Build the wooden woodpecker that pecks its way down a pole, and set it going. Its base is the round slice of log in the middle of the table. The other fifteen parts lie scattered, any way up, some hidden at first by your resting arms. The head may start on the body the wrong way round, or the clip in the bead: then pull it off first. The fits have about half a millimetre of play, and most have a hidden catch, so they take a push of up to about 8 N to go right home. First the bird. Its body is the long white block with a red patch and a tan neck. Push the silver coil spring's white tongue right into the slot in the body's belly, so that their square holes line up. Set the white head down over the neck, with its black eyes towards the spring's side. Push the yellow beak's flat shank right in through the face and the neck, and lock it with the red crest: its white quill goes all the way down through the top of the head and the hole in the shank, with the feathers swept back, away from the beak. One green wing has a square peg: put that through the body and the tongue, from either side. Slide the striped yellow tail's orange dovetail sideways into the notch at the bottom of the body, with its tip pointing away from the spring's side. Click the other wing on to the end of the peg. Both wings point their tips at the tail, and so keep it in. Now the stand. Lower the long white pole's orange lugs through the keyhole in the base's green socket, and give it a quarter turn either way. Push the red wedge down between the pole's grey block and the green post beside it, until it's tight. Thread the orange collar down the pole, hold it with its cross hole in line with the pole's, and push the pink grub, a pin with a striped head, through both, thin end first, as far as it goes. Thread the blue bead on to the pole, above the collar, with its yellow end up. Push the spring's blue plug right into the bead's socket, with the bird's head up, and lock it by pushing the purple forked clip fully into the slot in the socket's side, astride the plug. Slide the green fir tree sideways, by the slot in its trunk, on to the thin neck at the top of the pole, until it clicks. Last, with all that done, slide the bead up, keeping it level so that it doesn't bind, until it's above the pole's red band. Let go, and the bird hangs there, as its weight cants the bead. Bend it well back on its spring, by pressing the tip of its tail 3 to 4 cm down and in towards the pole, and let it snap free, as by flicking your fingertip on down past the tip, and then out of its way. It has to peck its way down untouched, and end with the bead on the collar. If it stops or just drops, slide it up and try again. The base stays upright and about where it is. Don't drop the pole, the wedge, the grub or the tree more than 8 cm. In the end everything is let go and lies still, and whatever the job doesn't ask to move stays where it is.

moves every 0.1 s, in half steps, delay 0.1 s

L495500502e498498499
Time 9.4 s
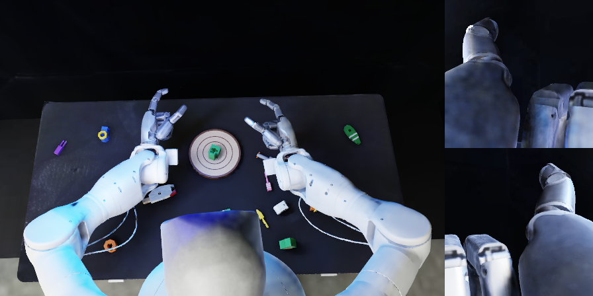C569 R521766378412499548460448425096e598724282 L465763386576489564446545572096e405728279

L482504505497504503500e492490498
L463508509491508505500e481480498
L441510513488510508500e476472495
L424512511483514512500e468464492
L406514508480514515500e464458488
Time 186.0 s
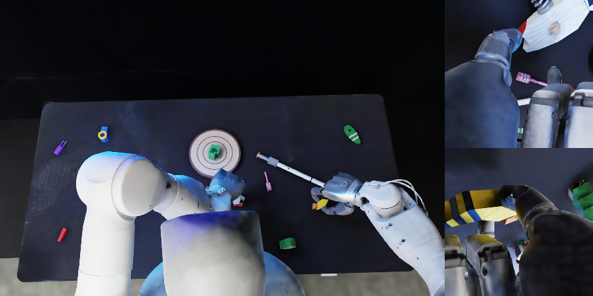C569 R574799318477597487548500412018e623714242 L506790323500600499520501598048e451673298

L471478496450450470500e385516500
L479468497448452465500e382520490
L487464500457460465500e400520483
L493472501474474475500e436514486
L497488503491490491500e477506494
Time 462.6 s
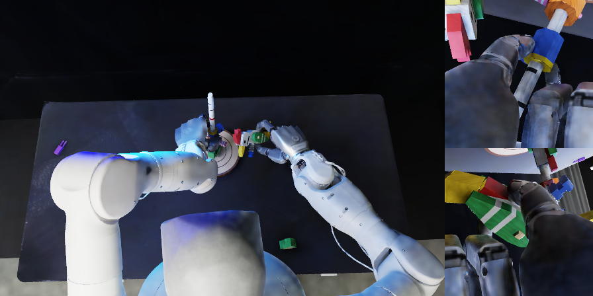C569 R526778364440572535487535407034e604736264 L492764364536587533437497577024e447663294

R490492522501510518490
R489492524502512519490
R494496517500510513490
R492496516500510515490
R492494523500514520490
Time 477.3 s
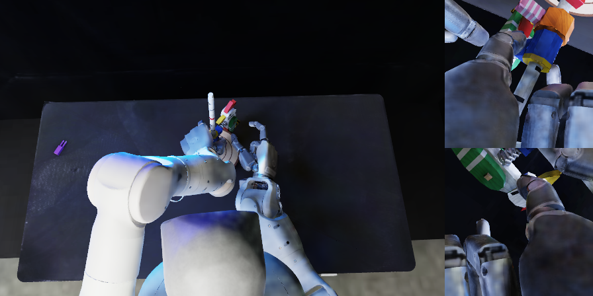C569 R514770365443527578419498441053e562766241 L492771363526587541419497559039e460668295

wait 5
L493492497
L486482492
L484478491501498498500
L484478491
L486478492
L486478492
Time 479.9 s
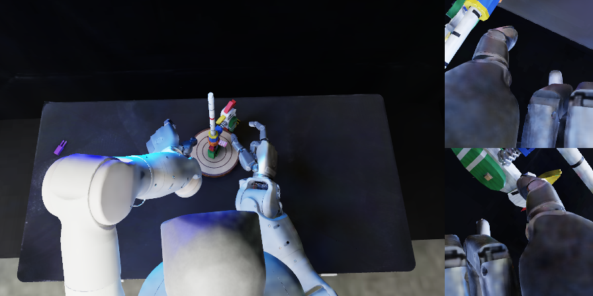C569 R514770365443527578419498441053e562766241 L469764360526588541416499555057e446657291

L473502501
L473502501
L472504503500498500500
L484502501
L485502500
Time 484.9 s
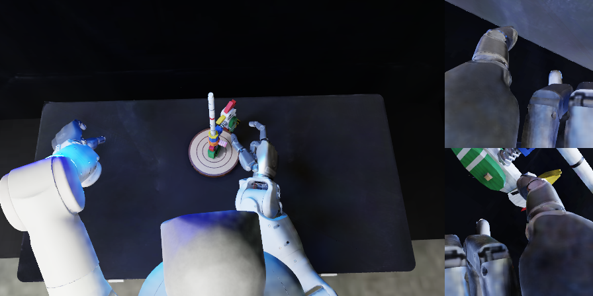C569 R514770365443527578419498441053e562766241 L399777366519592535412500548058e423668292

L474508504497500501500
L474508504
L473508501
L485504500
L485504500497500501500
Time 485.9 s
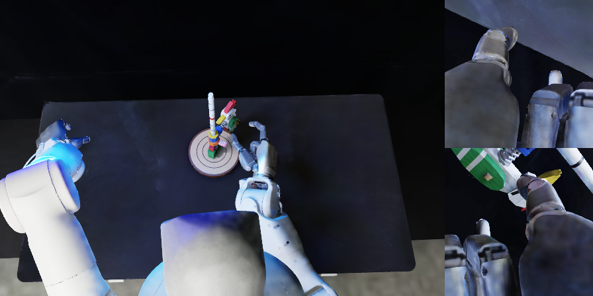C569 R514770365443527578419498441053e562766241 L386780367518593533412500547058e418674293

L473510501
L473510501497498501500
L485506500
L487506500
L479510503497500503500
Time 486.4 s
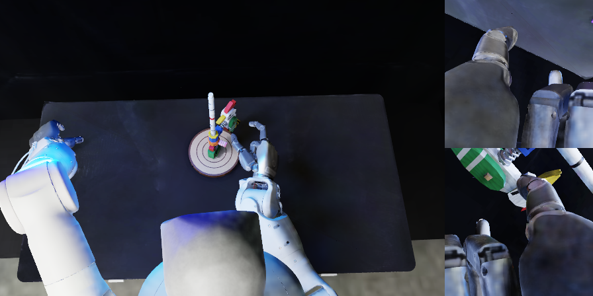C569 R514770365443527578419498441053e562766241 L380782368517593532411500546058e416678293

L475512502
L476512500496498500500
L476512500
L478510501497500503500
L480510500
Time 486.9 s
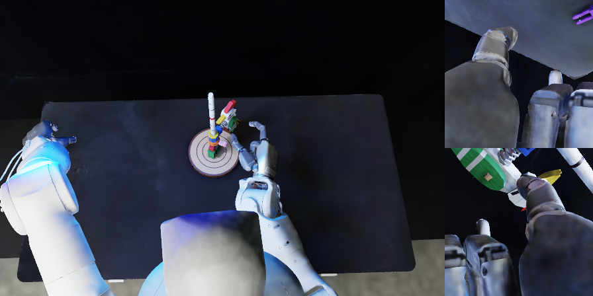C569 R514770365443527578419498441053e562766241 L373785369515595529411500546058e415683293

L482510501497498501500
L484510501
L488506501
L494508499497500501500
L498512499
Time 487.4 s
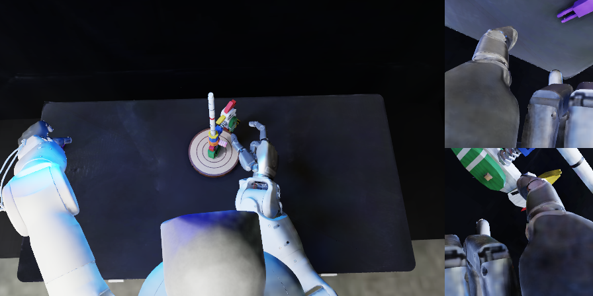C569 R514770365443527578419498441053e562766241 L369787369514595527411500545058e414686294

L498512499
L497512501498498499500
L497512501
L498510499
L498508499497500501500
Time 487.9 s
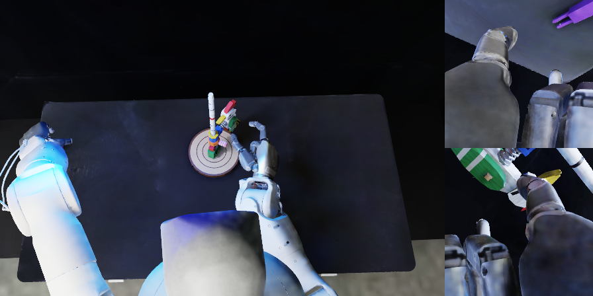C569 R514770365443527578419498441053e562766241 L368790369513596526411500545058e414689294

L498506499
L498508499
L498508499
L498508499
L497506501
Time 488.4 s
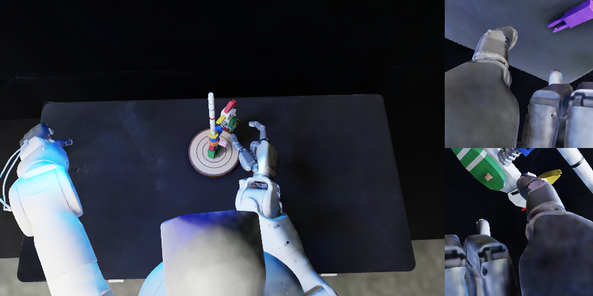C569 R514770365443527578419498441053e562766241 L368792369512596525411500545058e414691294

L500506500498500499500
L500508500
L500508500
L498506499497498501500
L498506499
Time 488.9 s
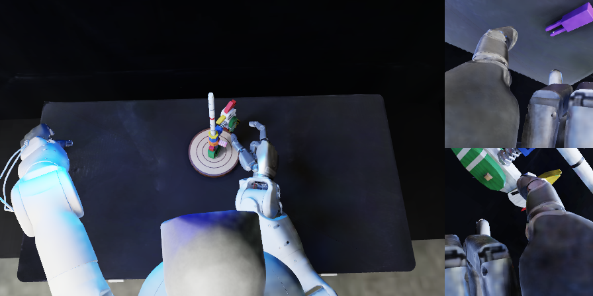C569 R514770365443527578419498441053e562766241 L367794369512596524410501545058e414693294

L500506500
hold
hold
hold
hold
L498508504500500500468
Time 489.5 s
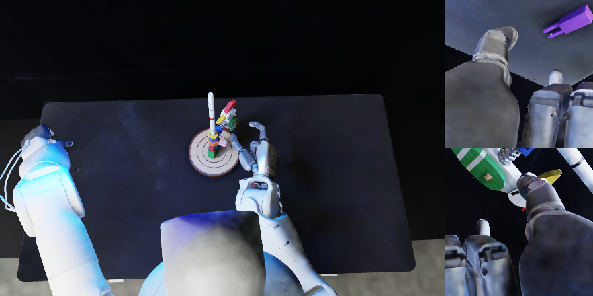C569 R514770365443527578419498441053e562766241 L367795369512597523410501544058e414695294

L496516505502500501468
L495520502500498500491
L497516503
L497514503
L497514503
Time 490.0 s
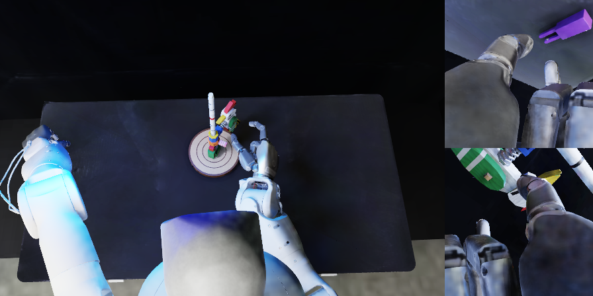C569 R514770365443527578419498441053e562766241 L366798370512597523410500544026e414699294

L497512503
L497510503
L497510501502498501500
L497510501
L499508502
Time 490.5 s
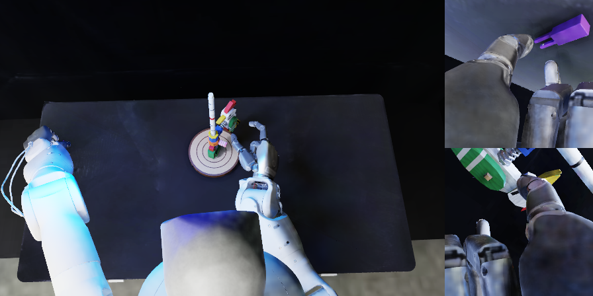C569 R514770365443527578419498441053e562766241 L365801371511596524410500543026e413704293

L500508500
L500506500
L500506500
L499508502
L500508500
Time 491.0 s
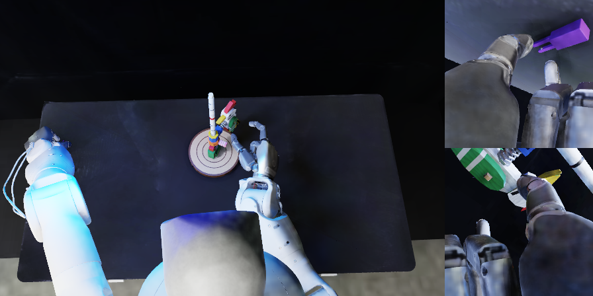C569 R514770365443527578419498441053e562766241 L365803371511596524410500543026e413706293

L500508500
L499506502
L500506500
L502506501
L502506501
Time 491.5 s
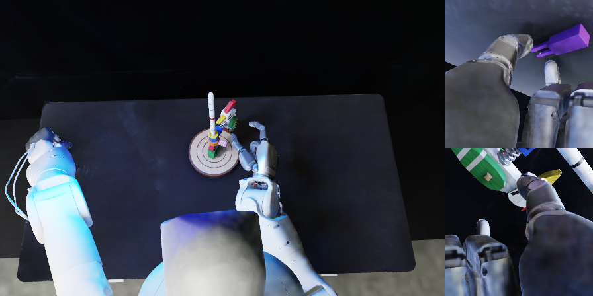C569 R514770365443527578419498441053e562766241 L365805371511596524410500543026e414709293

L500504500500500500489
L500504500500500500489
hold
hold
hold
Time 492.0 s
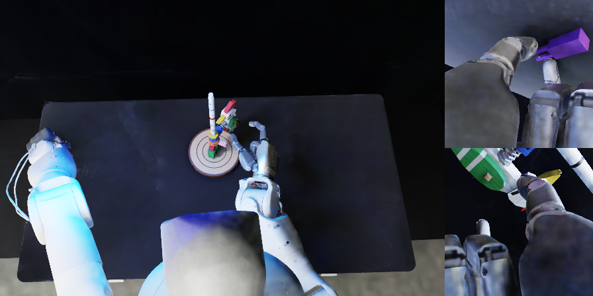C569 R514770365443527578419498441053e562766241 L365806371511596524410500543016e414710292

hold
hold
hold
L500500500500500500484
L500500500500500500484
L500500500500500500493
L500500500500500500493
L500500500500500500493
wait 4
L500488500
L500476500
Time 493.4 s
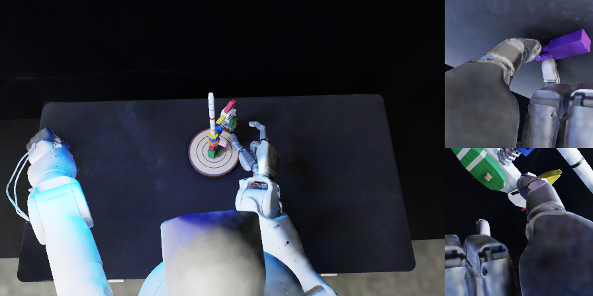C569 R514770365443527578419498441053e562766241 L365805371511596524409500542010e414709293

L499470502
L500472500
L501472503
L501482503
L499494502
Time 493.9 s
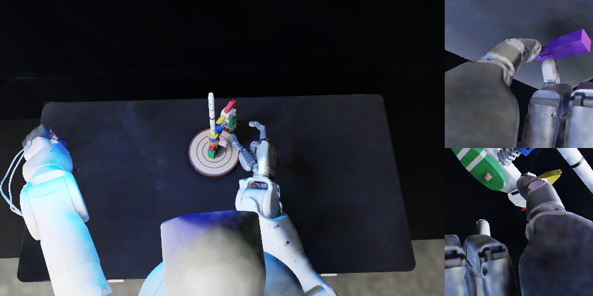C569 R514770365443527578419498441053e562766241 L365799371511596524409500542010e414702294

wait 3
R502498501e500500500
R505498503498502504500e502500501
R513498501498502510500e506500501
R519494502498504514500e511498501
R524492505497504516500e513498500
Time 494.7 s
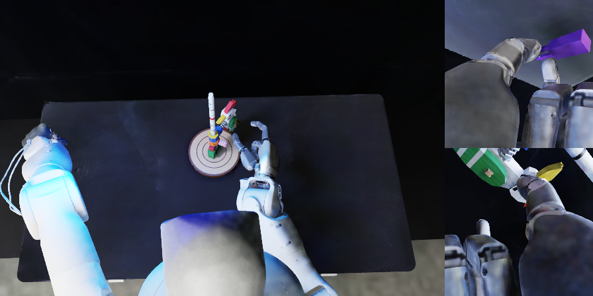C569 R516770366443525578418493443053e563766241 L365798372511596524410500543010e414701294

R531490505493504519500e515498500
R535488505494506522500e520498500
R536490503493506525500e522496499
R539488502491506529500e522496499
R540488503492506532500e525496498
